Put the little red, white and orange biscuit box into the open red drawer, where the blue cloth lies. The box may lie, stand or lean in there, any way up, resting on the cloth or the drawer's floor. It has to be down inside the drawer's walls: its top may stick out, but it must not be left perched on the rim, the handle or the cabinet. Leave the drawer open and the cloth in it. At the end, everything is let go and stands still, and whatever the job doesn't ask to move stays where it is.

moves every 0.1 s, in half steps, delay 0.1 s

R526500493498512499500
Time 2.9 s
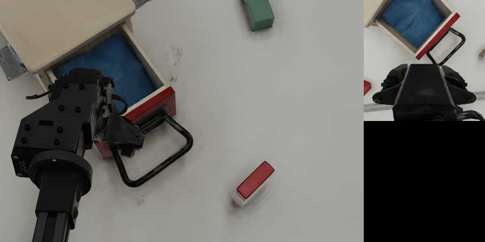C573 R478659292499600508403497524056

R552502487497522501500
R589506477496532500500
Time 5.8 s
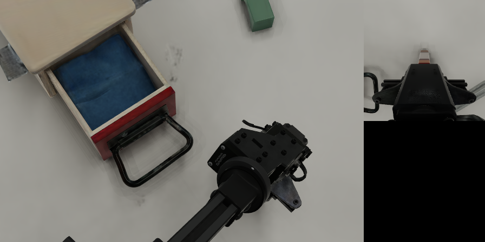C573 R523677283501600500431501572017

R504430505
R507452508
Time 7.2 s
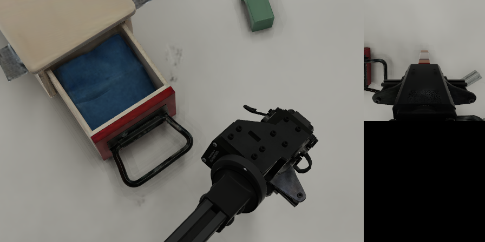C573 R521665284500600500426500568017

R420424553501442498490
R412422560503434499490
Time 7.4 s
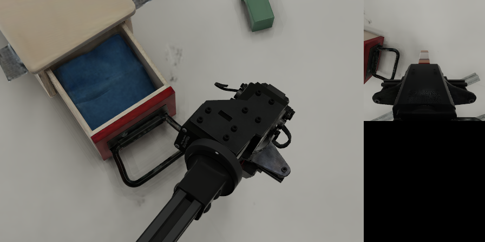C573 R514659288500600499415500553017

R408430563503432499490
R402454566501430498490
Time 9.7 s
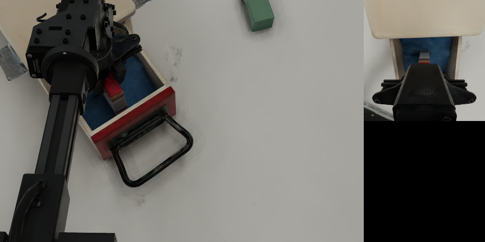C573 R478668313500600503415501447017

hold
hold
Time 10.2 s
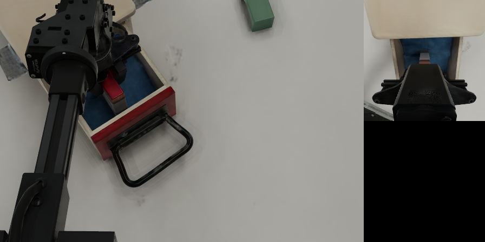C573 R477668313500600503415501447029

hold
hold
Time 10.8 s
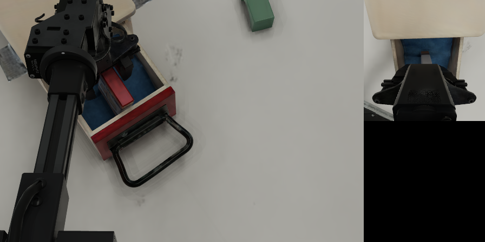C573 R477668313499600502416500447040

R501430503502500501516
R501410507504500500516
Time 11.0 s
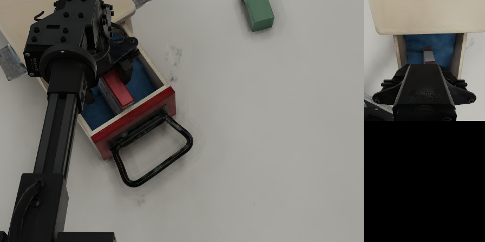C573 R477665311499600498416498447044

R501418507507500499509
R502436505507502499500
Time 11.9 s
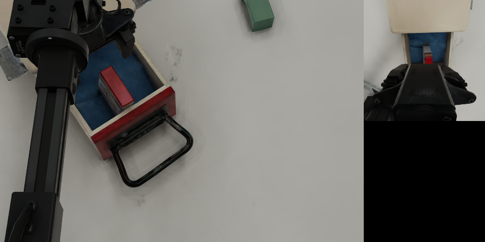C573 R477652312499600500416499446056

R500496500
hold
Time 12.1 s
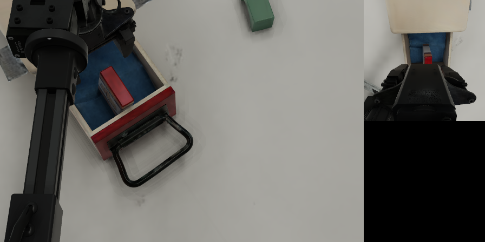C573 R477651312499600500415500447056

hold
hold
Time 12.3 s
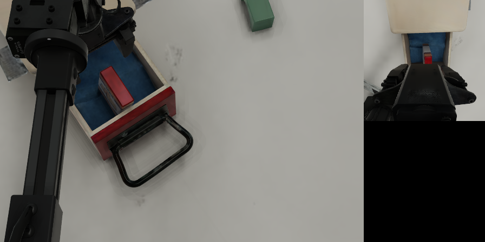C573 R477651312499600501415500447056

hold
hold
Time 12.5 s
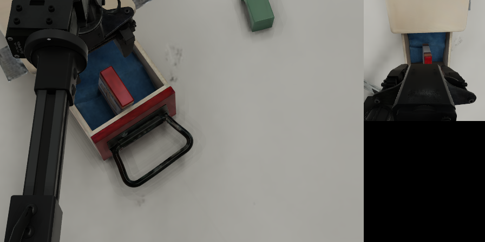C573 R477651312500600501415500447056

hold
hold
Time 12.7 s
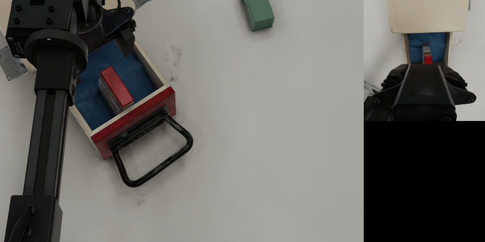C573 R477651312500600501415500447056

hold
hold
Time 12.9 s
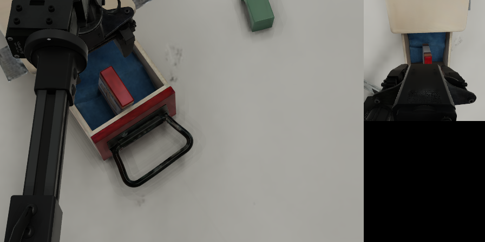C573 R477651312500600501415500447056

hold
hold
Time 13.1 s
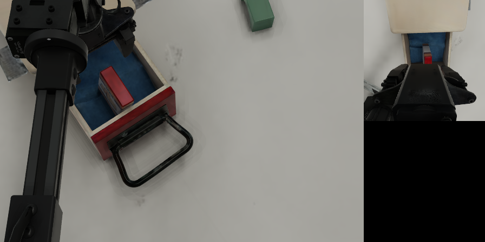C573 R477651312500600501415500447056

hold
hold
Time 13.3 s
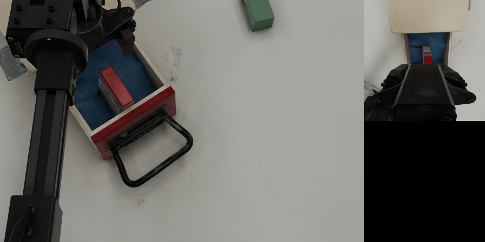C573 R477651312500600501415500447056

done
